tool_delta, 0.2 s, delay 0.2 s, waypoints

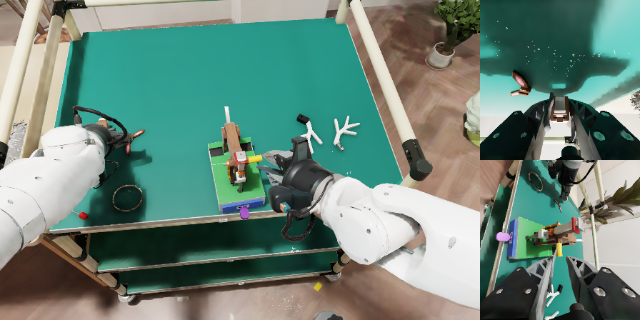R 51 605 352, -52 53 67, -8 -81 58, 24. L -309 719 499, -13 70 70, -98 -1 -18, 24. Camera 746, 1 86 51, 100 -1 0

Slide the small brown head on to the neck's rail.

R504540468508531509514 L481482462518486524476
